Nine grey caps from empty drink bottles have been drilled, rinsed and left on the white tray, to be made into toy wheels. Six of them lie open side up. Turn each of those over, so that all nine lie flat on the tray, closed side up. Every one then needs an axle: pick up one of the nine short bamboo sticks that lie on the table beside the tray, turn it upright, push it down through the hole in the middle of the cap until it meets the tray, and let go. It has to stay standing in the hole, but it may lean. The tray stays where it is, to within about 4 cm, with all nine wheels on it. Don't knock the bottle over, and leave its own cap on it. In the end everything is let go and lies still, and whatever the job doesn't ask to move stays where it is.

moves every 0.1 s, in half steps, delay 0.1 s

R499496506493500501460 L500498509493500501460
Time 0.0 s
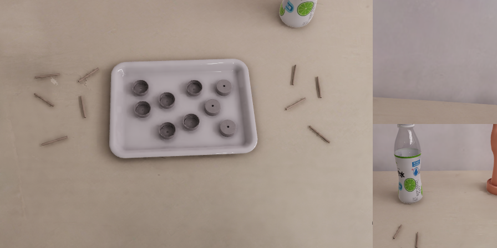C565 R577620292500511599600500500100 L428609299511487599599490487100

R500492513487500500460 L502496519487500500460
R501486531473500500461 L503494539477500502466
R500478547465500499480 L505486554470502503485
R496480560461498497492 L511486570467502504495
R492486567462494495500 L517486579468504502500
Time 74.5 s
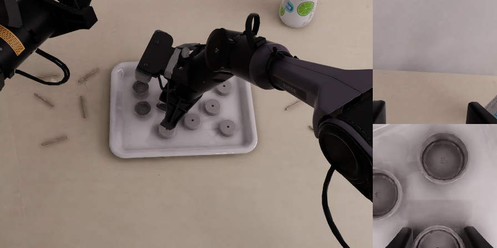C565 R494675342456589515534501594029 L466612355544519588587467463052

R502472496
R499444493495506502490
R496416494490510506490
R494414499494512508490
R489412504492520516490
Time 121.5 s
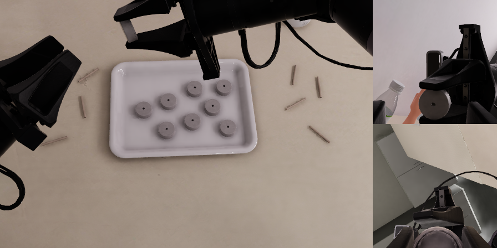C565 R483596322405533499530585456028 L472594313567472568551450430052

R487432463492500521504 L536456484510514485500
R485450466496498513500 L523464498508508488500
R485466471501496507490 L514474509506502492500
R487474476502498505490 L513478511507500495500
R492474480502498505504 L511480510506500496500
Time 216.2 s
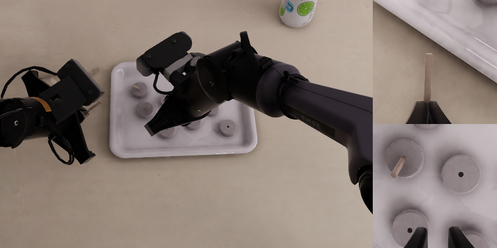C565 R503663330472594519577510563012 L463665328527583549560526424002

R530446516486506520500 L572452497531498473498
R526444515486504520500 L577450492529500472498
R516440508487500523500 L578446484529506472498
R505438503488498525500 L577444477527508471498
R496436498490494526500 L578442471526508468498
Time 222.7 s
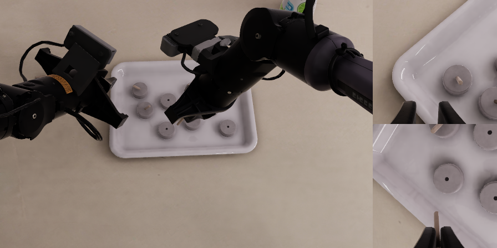C565 R503653322460591501571531563003 L471654341533572561577517438016

R497506521523508484498 L435524547472492511500
R498504517519506489498 L455518529479496508500
R490500520525506490498 L455520525471498510500
R483494525532506489498 L449524529462502515500
R472502540541508493498 L453524524456510519500
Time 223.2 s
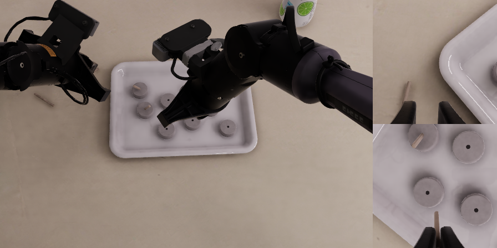C565 R503653326468593517576515563003 L460657350525584549579511439016

R461512548546504497498 L464522511453516520500
R469534547533502500498 L478518494453520520500
R479550539520502501498 L487514485457522521500
R492550525507500499498 L488510483465518517500
R498540514 L488522483473514514500
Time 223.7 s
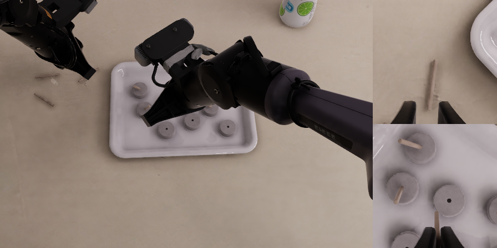C565 R498657334469588535577501564003 L455660353519595524572503431016

R497528510 L490530484477510511500
R499520511 L489534486482508509500
R500518509 L491528487485508508500
R501516507 L492522489488506506500
R500512504 L495520491492506503500
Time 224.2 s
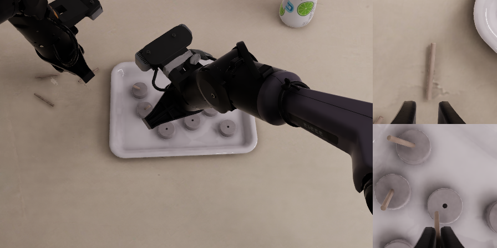C565 R498661335470588536576500565003 L454665351514598512569499427016

R498510504 L495520491495504502500
R499510502 L497520492
R499510502 L497518492
R498510504 L498516490
R499508502 L496512489
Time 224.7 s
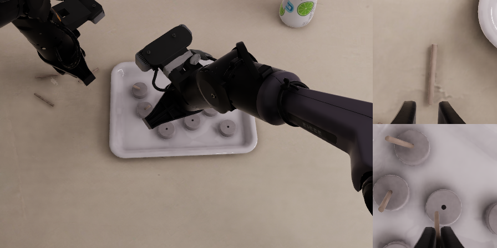C565 R498662336470588536576500565003 L454667352513598511568499427016

R499504502 L496510489
L497508488
L497508488
L498506490
L498504495
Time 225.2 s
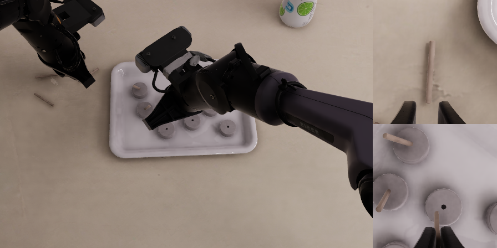C565 R498663336470588536576500565003 L454668351513599510567499426016

L499502497
L500502496
hold
hold
hold
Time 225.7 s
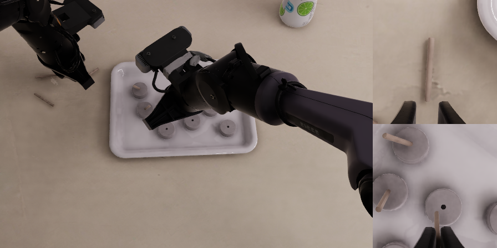C565 R498663336470588536576500565003 L453669350513599510567499426016

hold
R498498508 L509506504499504502500
R498498514502502501498 L517512510499508502500
R500502513 L515516511500506500500
R503506508 L515514511502506501500
R503508504 L511514510
R504508502 L511514510
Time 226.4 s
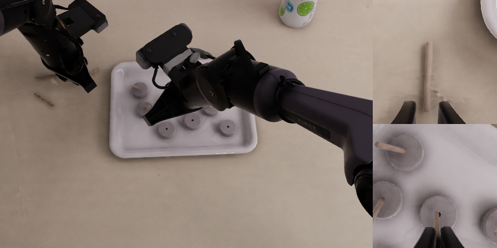C565 R498663338470588537577500564003 L454673350512599506566497425016

R502506501 L510508511
R504508497 L510508511505502498500
R504510495 L509508509505502498500
R505512494 L509508509
R505514494 L508510506
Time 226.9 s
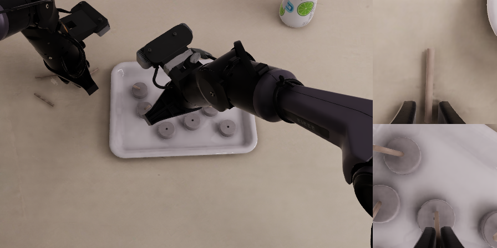C565 R498664338469587538577500564003 L454675351512599507565497424016

R506514492 L506506505
R506514492 L507506503
R506516492 L507506503503502499484
R507518490 L507506503503502499484
R506520492 L506506501502502501495
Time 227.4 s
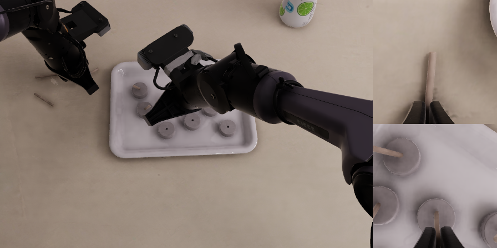C565 R498664338468587539578500563003 L454675351513599508565498424003

R506522492495500496498 L506506501
R507520490495500496498 L506504501
R507520490495500496498 L504504500
R507520490496500494498 L503504499
R507520490496500494498 L501504498
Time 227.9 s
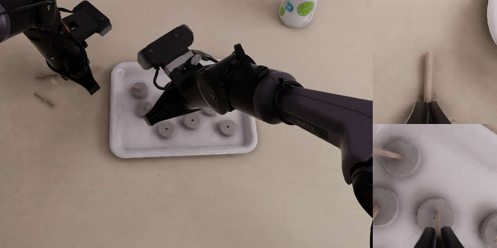C565 R498664339468586539578500563003 L455675352513599509565499424003

R507520490496498494498 L501504498
R507520490496498494498 L499504497
R507518490495498496498 L499504497
R507518490495498496498 L499504497
R506516492495498496498 L499504497
R506514492 L499504497
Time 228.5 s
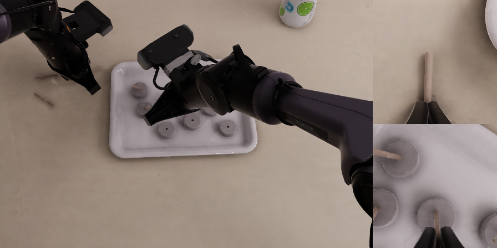C565 R498664339469586539578500563003 L455675352513599510564499423003

R504514491 L499504497
R506514492 L499504497
R503514493
R503514493
R504514491 L499504497
R506514492
R504514491
R503514493
R504514491
R502508496
R500502500
R497498501
R496494505
R496486503
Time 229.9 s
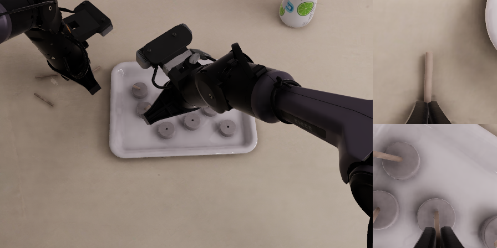C565 R497664339469587538578500563003 L455675352513599510564499423003

R499480502
R503466499
R504450497
R502428486
R499402479508500506498
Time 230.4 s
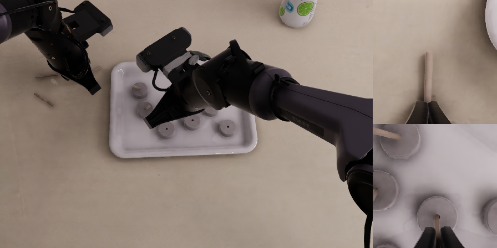C565 R500665336474591532577500563003 L455675352513599510564499423003

R493406488511500510498
R488428497511500510498
R489448504509502509498
R490456506509502509498
R489454508509502509498
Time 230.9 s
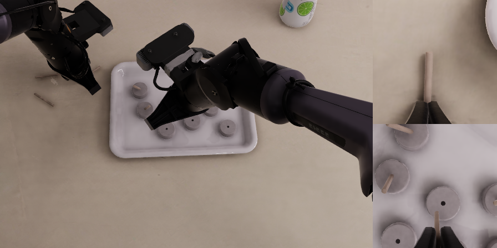C565 R501659333474591533577499563003 L455675352513599510564499423003

R487452509509500509498
R487458509509500509498
R489470508506500505498
R492484507
R496492505
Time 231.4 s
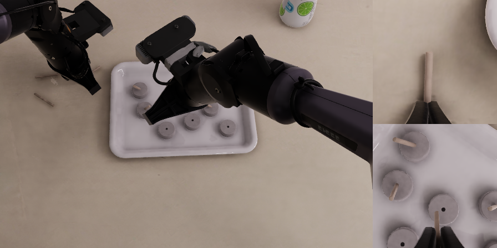C565 R499654334471589536578500563003 L455675352513599510564499423003

hold
hold
hold
R491492491
R483482481
R483474472500498500498
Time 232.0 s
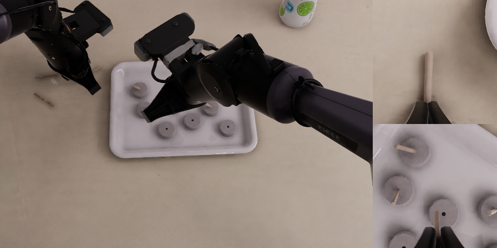C565 R498653334471588537578499563003 L455675352513599510564499423003

R485470466
R497502488
R509532509
R516550521
R518552522
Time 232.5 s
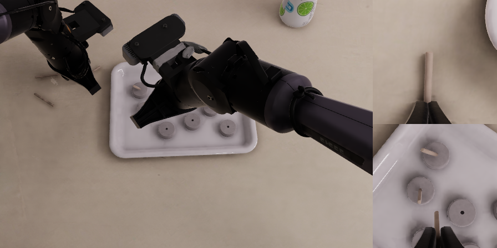C565 R496651331470587538577499564003 L455675352513599510564499423003

R514550518
R508544515
R507540512
R508538511
R507536508
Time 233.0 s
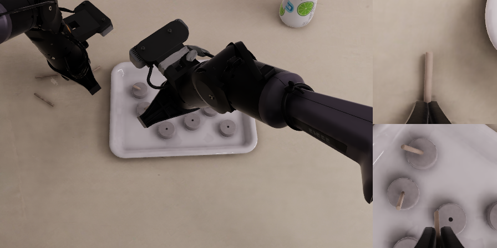C565 R497657334470588538576498565003 L455675352513599510564499423003

R507530508
R508530506
R508532506
R508530506
R509526504
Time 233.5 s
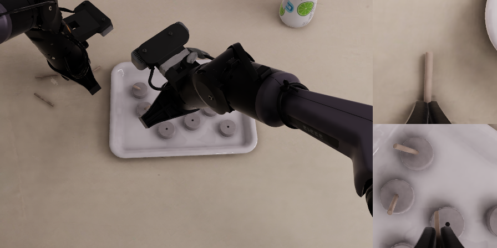C565 R497660335470588538576499565003 L455675352513599510564499423003

R508520502
R508518502
R506518501
R506518501
R506514501
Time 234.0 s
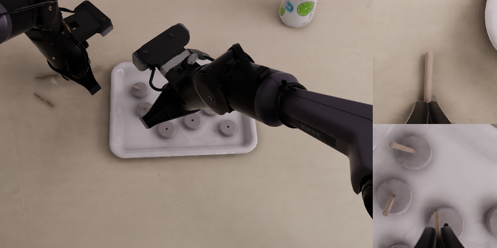C565 R497661336470588537576499564003 L455675352513599510564499423003

R504508500
R502504501
hold
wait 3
R508500497
R513500495
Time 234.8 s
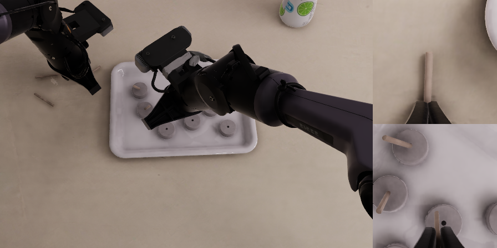C565 R498663336470588537577499564003 L455675352513599510564499423003

R515502496500502500498
R509500500
R504498502
R502498501
R500498500
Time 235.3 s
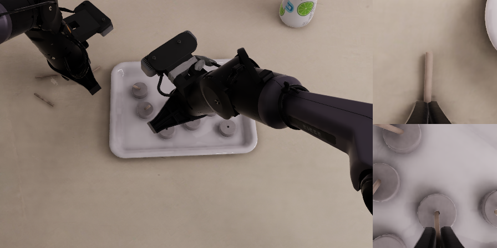C565 R501664335471589536577499564003 L455675352513599510564499423003

R501500498
R501500498
R501502498
R502502496
R502504496
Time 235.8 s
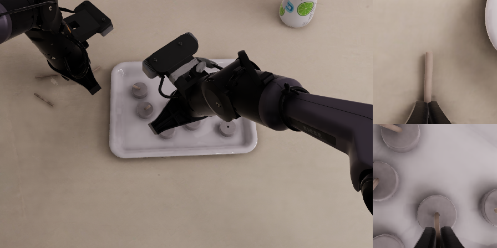C565 R501665335471588537577499563003 L455675352513599510564499423003

R502506496
R502508496
R502508496
R501510498
R501510498
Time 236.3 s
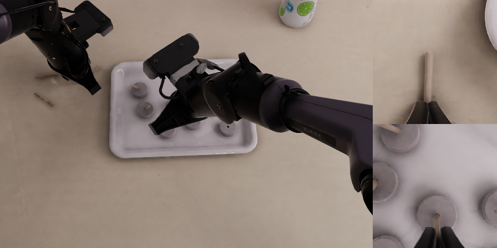C565 R501665335470588538577499563003 L455675352512599510564499423003

R502508496
R502508496
R502508496
R502508496
R502506496
R502506496
R502506496
R502504496
R502504496
R502504496
R502502496
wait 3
R501506498 L498484499
R500512500 L500468500
R499512502 L506440501504498495498
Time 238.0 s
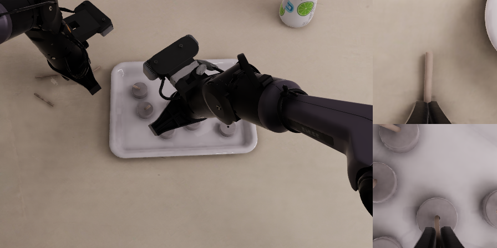C565 R501666335470588538577499563003 L455675352512599509564499423003

R499510502 L513412504512496493498
R500508500 L515412510515496492498
R500508500500500500514 L527420513527492486498
R500506500500500500510 L535436510535488482498
R502490496500500500506 L543448507544486477498
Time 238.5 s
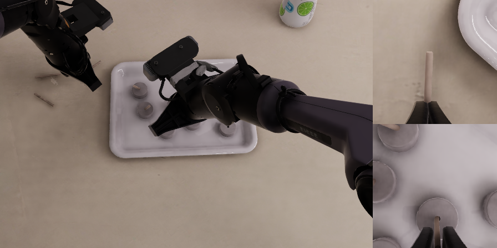C565 R501669334471589536578499563012 L458668349515598515566501425003

R498460499 L546452511552484474498
R516432503498504504500 L556450503552488474498
R534414503491508505500 L565446494552492474498
R531424508493506505500 L552446498541494480498
R534438512489508510500 L554442490539498479498
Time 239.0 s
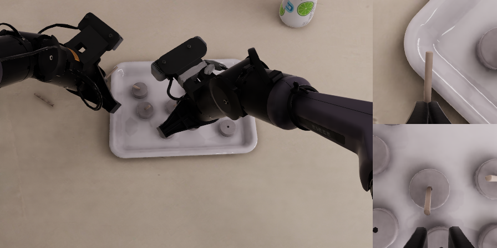C565 R506665332474591531579502561012 L467667345524589538570511430003

R536452513483508512500 L558440481539500479498
R536458513481508511500 L558440477539502479498
R525454508481506516500 L559438470538506481498
R514452502482502520500 L558434463537508478498
R507452499482498520500 L558434461535508477498
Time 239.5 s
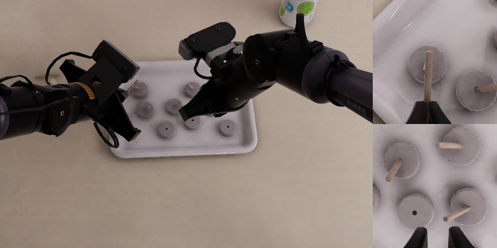C565 R514661331470594515582518555012 L478664335535577553569518430003

R494446495484494524500 L555432455534508476498
R483444490486490524500 L552432452534510476498
R477446487488488525500 L548432450534510476498
R465438481488484530500 L541430447532512475498
R456432472488478534500 L538428443532512475498
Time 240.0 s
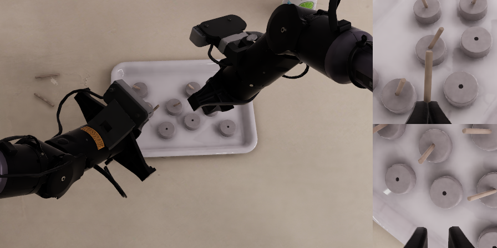C565 R511654327456590499575538555012 L488659321547564560563523426003

R464444483494484526500 L526436468524506478498
R461442479496482527500 L518442482520502481498
R461442479496482527500 L513446491518500482498
R466446484497484525500 L512450494515500483498
R466460484499486521500 L510454503513500486498
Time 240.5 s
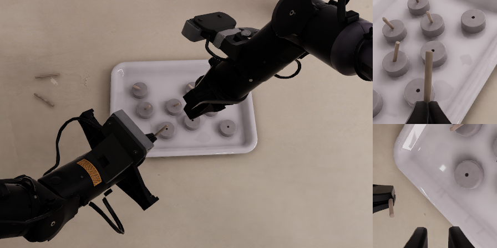C565 R503646320441580486560554559012 L491656313555555563560526425002

R468474487498490517500 L508456511511498487498
R468482487499492515500 L509458513510498489498
R471484486500492513500 L509458513508498488498
R475484488502492510500 L509458513508498488498
R479490488501494507500 L507466512507498490498
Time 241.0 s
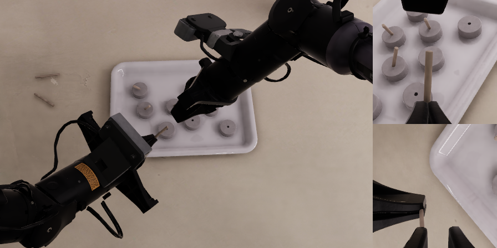C565 R499645318436574481552561560012 L491653313556553564561526425003

R483494490502496505500 L506476510505498494498
R485498490 L505484509
R485498490501498503500 L504490506
R487498496 L503494504
R490496497 L503494504
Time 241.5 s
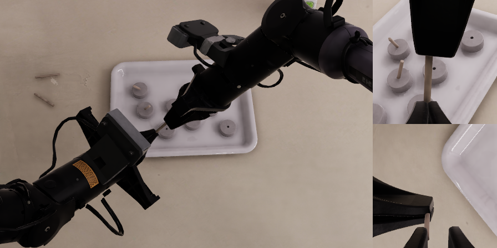C565 R497646316435573479550562560012 L491651314557551565562526426002

R490496497 L503494504
R490496497 L503494504
R490496497 L503494504
R490496497 L503494504
R493496497 L504494502
R493496497 L504494502
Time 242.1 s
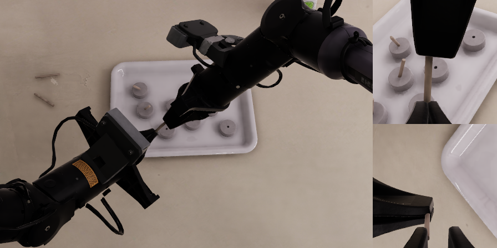C565 R497646316435573479550562560012 L491651314556551565563525426002

R495496496 L504494502
R495496496 L504494502
R495496496 L504494502
R497496496 L504494502
R497496496 L504494502
R497496496 L504494502
R499498497 L504496502
hold
R510498511 L488526488493500505498
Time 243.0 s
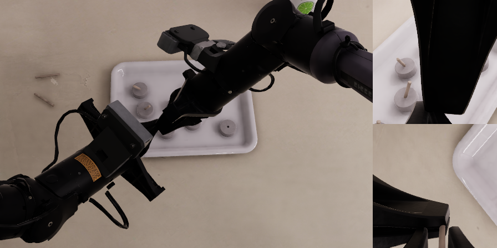C565 R494646314435573478549562562012 L493647316558546567564526427002

R512498512 L488526488492500507498
R512498512502502501514 L490526489495500506498
R510498511502502501514 L492522489495500506498
R507498508501502498508 L493518492496500505498
R503500504 L495512496
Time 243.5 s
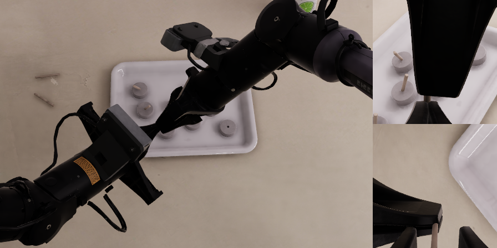C565 R495646315435573479549562561025 L492649315558548566563526427002

L496510498
L498506499
hold
hold
hold
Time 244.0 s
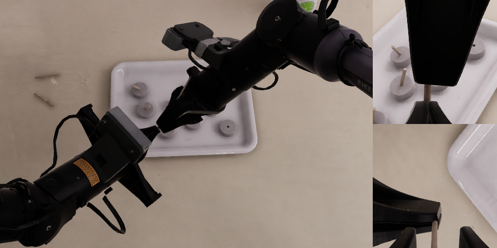C565 R495646315435573479550562561025 L492650315557549566562526426002

hold
hold
hold
R499498497
R499498497
R499498497
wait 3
R499498497502498501474
R499498497502500501474
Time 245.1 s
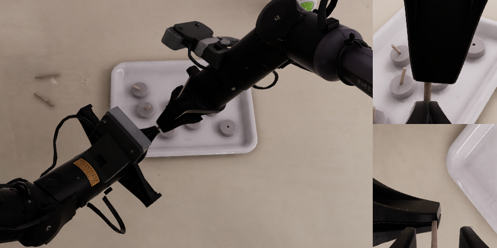C565 R495646315435573479550562561019 L492650315557549566563526426002

R501500498500500500488
R500500500
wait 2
L500500500500500500515
L500500500500500500515
L500500500500500500511
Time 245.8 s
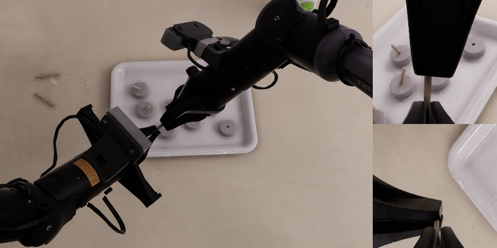C565 R495645315435573479550562561002 L492650315557549566562526426015

hold
hold
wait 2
R514496507 L487492489498498499500
R528488516502502496498 L475482479496496498500
R533500514505504485498 L467488495485488495500
